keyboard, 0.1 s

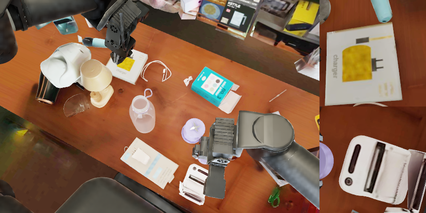R 148 703 92, -1 100 -4, -98 0 18, 49. L -149 655 423, -26 96 2, 84 24 -49, 4. Camera 763, 0 94 35, 100 0 0

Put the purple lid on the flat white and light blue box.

R> a19 r7 s4 q3 x44 L> x1
